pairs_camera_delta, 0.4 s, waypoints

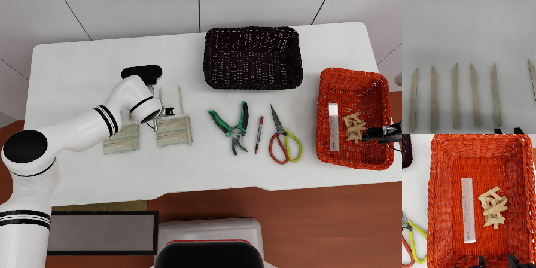R 446 13 710, 3 20 98, 99 9 -5, 35. L -124 -62 870, -1 0 100, 99 -10 1, 19. Camera 853, -2 -28 -96

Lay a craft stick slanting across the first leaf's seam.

R: position x=+0 y=+0 z=+0 grip=-1 | L: position x=-6 y=-4 z=+2 rotation rx=-0.3 ry=+0.0 rz=-1.0 grip=+1
